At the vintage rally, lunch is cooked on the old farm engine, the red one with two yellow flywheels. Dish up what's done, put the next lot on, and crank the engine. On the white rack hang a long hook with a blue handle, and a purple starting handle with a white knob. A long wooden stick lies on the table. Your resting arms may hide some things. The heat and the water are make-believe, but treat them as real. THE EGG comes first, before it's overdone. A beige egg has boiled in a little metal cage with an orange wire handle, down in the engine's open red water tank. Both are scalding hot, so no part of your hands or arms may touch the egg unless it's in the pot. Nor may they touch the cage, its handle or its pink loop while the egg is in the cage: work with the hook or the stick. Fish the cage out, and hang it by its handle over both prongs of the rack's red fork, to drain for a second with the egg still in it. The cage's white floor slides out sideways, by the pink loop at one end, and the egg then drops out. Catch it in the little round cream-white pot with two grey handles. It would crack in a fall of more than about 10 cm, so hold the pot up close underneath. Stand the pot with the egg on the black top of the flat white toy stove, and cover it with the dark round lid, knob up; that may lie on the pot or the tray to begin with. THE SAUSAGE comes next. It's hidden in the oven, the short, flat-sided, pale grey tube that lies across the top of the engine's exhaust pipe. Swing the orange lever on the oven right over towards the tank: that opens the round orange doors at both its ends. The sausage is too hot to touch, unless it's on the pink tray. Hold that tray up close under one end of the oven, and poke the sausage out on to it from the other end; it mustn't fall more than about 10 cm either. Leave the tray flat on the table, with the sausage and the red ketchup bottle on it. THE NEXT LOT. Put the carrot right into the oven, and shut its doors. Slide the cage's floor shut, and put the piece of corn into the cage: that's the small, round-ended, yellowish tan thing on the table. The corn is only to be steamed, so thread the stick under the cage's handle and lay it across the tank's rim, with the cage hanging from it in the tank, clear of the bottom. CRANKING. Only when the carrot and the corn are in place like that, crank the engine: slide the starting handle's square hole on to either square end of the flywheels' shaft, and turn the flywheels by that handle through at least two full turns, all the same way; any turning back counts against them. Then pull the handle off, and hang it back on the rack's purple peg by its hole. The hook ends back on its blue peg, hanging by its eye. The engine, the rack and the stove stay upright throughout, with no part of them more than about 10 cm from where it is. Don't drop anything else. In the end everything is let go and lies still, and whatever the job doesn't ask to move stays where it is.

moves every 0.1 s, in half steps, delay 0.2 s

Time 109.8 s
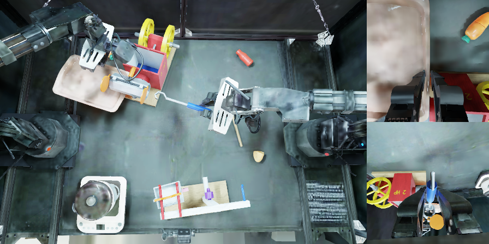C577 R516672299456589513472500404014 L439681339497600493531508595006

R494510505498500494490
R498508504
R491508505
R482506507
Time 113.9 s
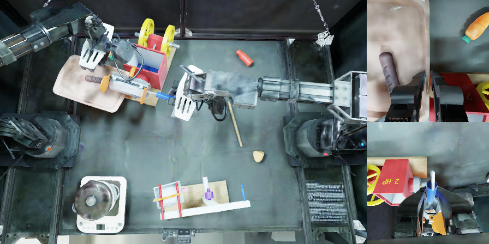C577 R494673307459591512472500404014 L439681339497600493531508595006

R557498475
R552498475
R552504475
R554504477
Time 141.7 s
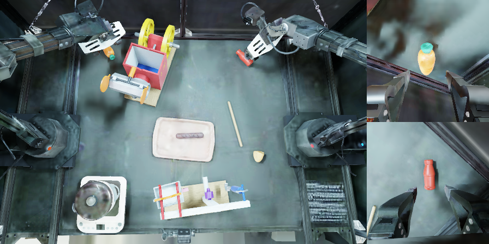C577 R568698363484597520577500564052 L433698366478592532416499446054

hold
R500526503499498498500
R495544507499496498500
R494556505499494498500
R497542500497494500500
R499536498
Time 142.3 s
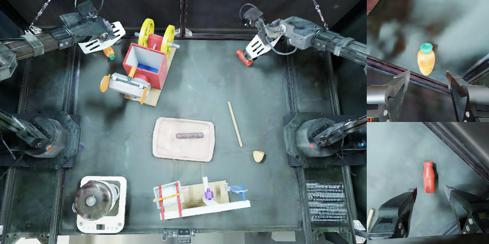C577 R568701365483596520576499565052 L432699366478592532416499446054

R499536498499496498500
R500538500
R500532500499496498500
R500526497
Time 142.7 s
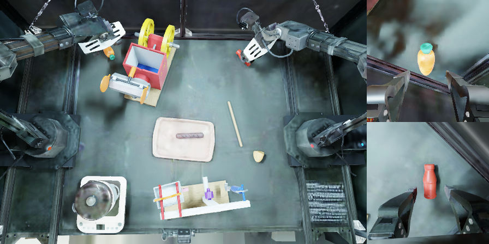C577 R567706365483596520575500566052 L432699366478592532416499446054

R500524497
R502526496496496498500
R502528496496496498500
R500526497
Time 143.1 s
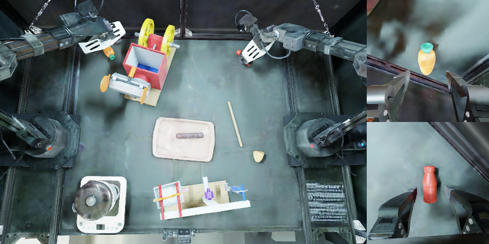C577 R567709366482596520574500567052 L433698366478592532416499446054

R500520497
R503514497
R502510496
R503510495
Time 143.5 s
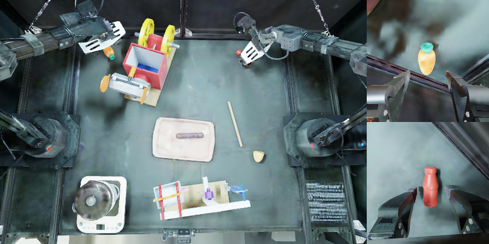C577 R566712366482596519574500567052 L433698366478592532416499446054

R503510495
R502510496
R502508496
R502504499
hold
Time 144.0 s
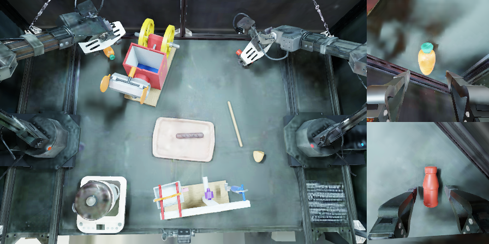C577 R567713365483597519573500568052 L433698366478592532416499446054

hold
R502502499500498500460
R500500500500498500460
R500500500500500500462
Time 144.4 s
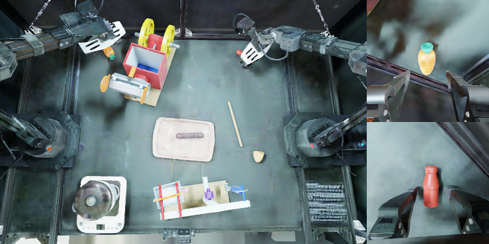C577 R567713365483597518573500568045 L433698366478592532416499446054

R501500502500500500473
R500500500500500500474
R501500502500500500474
hold
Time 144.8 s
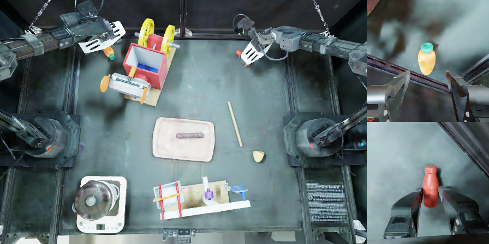C577 R567713365482597518573500569027 L433698366478592532416499446054

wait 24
R499472498
R496446495
R476434481503504500490
R455432470504510502490
R438454450504512502490
R431470440504512502490
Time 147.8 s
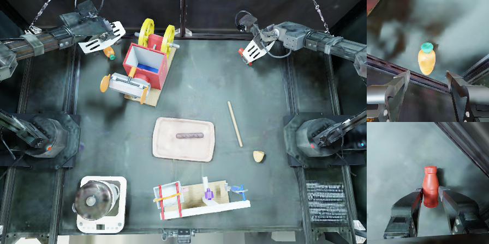C577 R567707363484597517575500566027 L433698366478592532416499446054

R431480438504512502490
R434486435504512502490
R437488432501512502490
R439490431501512502490
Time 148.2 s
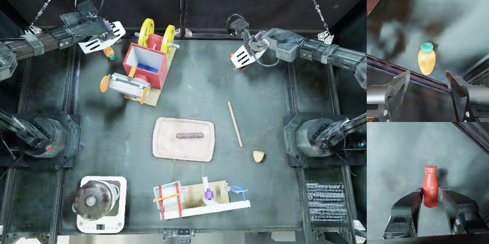C577 R556703354486597520582500558027 L433698366478592532416499446054

R437486432503512500490
R434484435504512502490
R433484436504512502490
R433488436503512503490
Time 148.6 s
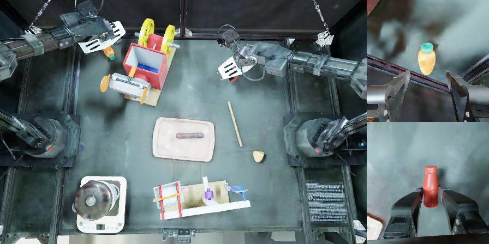C577 R546703343489597521587500549027 L433698366478592532416499446054

R433490436501512502490
R435490437501514502490
R436492434503514500490
R436490434503514500490
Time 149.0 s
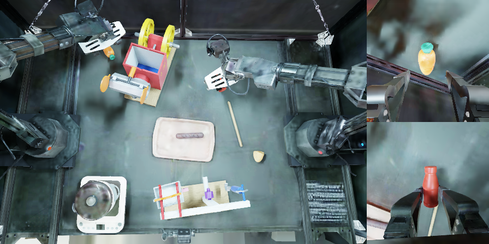C577 R536702333491597522592500540027 L433698366478592532416499446054

R436492431503512500490
R436492434501512502490
R437490432501514502490
R437490432501514502490
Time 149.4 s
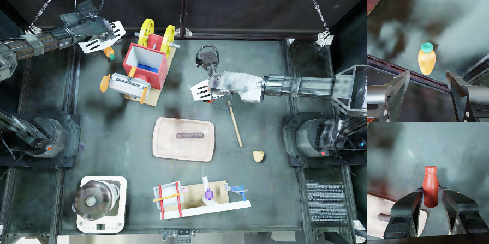C577 R526701322494597524596499529027 L433698366478592532416499446054

R456492453501508502490
R458490454501508502490
R450488448503512503490
R441486434503514503490
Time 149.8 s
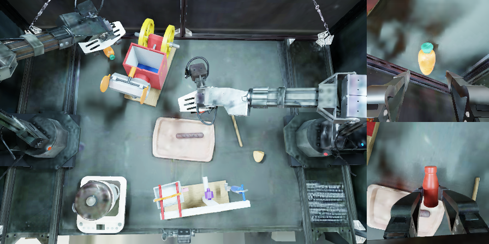C577 R517701312496597524598499521027 L433698366478592532416499446054

R438486424501512502490
R438484427501512502490
R438484430503514503490
R442490429501516502490
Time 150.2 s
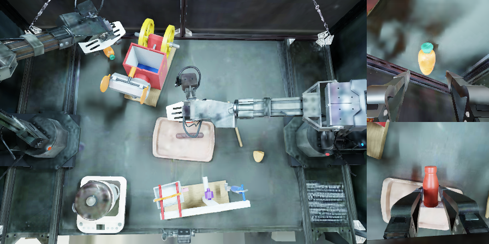C577 R508700303498597525599499511027 L433698366478592532416499446054

R444494425501516502490
R448494426501514504490
R465494448501508504490
R472496453500506503490
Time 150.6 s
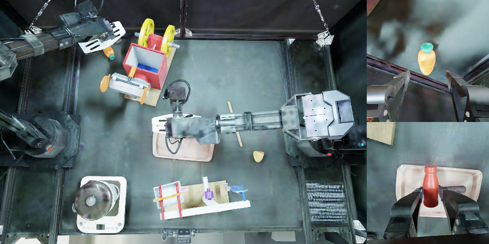C577 R498701292501597525600498500027 L433698366478592532416499446054

R474496459500508503490
R477498459500506503490
R480496460501504504490
R484494464
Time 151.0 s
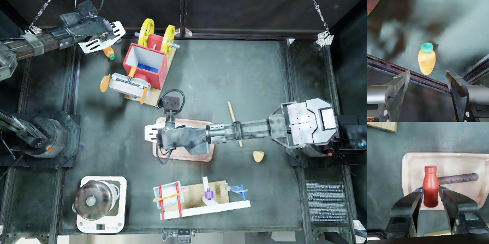C577 R494703286503597525600498495027 L433698366478592532416499446054

R486492470503504503490
R486490473
R487490475
R489490473501502504490
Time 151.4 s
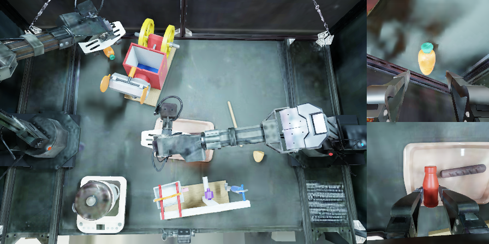C577 R492704282503597525600499492027 L433698366478592532416499446054

R488488476
R491486479
R493484485
R496486485
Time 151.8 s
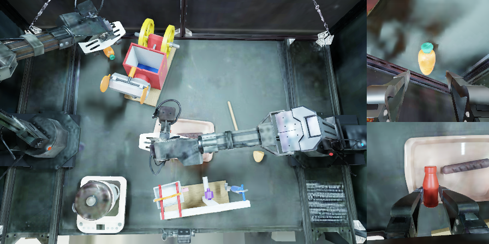C577 R490705279504597525599499490027 L433698366478592532416499446054

R496486488
R496482488
R497484490
R496486495
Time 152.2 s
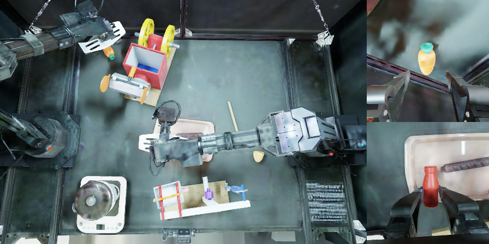C577 R490705279504597525599499490027 L433698366478592532416499446054

R496486498
R497488500
R500492500
R498492501
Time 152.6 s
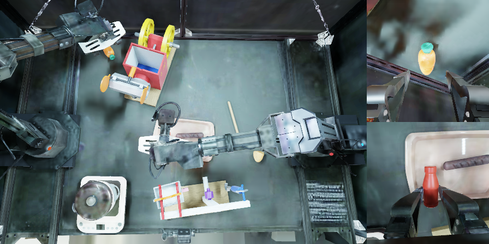C577 R490705278503597525600499490027 L433698366478592532416499446054

R499494498
hold
hold
hold
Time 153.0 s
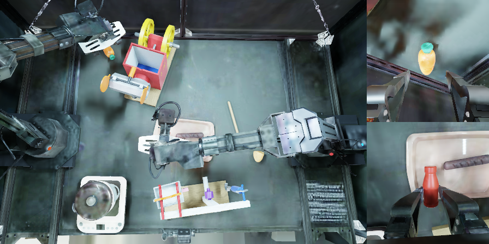C577 R490704278502597525600500490027 L433698366478592532416499446054

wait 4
R502514506
R503526513
R503530516500502497490
R503530516
R507534518
R507538518
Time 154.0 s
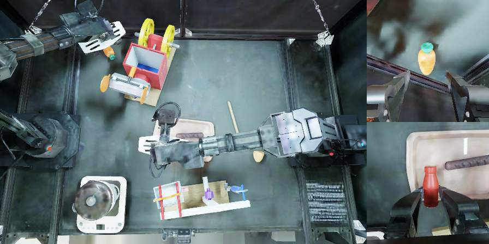C577 R489705278501597525600501491027 L433698366478592532416499446054

R508538516
R510542515501502494490
R507544515501502494490
R509542514501502494490
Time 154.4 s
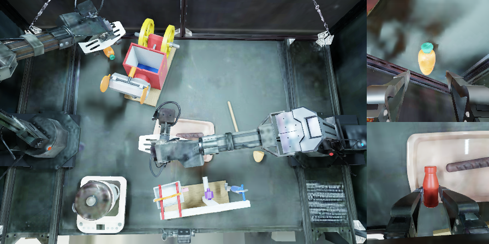C577 R489707279500597525600502491027 L433698366478592532416499446054

R509536514502502493490
R510530512501502494490
R510530512501502494490
R509528511501502494490
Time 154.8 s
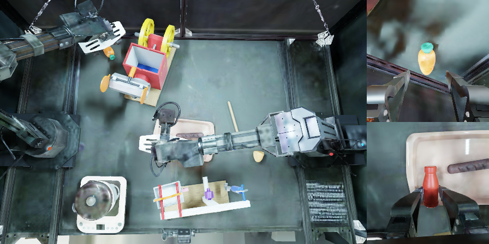C577 R489709279500597525600502491027 L433698366478592532416499446054

R509524511501504494490
R508520509501502494490
R504512505
R504508502
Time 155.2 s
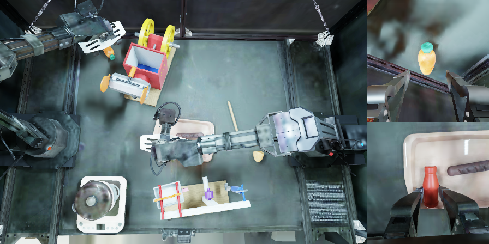C577 R489711280501597525599501490027 L433698366478592532416499446054

R503504500
R503504500
hold
hold
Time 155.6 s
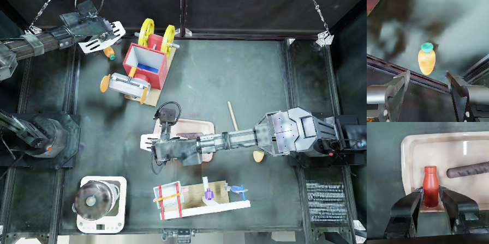C577 R490712280503597525599500490027 L433698366478592532416499446054

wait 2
R499500498500500500516
R500500500500500500516
R497498500500500500513
hold
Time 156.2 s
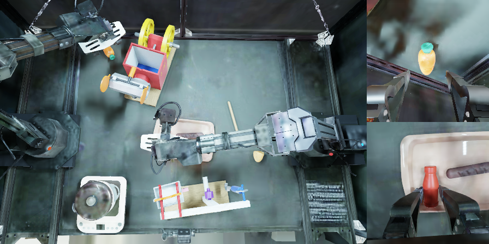C577 R490713280503597525599500490034 L433698366478592532416499446054

hold
R497496500
R497496500
hold
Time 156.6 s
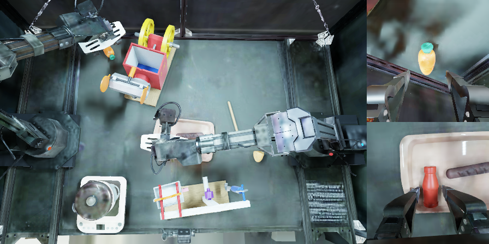C577 R490713280503597526599499490041 L433698366478592532416499446054

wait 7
R500470500
R501440502
R499422508501494504500
R494412521500488510500
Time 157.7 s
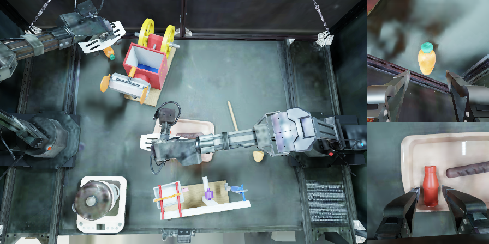C577 R490711280504597526599498490041 L433698366478592532416499446054

R493420539501478514500
R495434553504472517500
R497448567508468519505
R498450571508464519505
